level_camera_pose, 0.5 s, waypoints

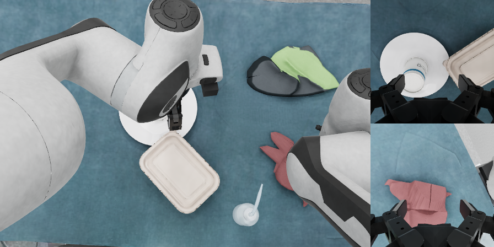R 309 776 91, 14 95 -28, -47 -18 -86, 85. L -34 746 239, -6 100 -8, 16 -7 -99, 85. Camera 889, 0 97 25, 100 0 0
R577694273514595472453482414085 L492686310494600492516493401085

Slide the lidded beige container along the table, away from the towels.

R565692273476594477492475404085 L512694290485594469554481418085
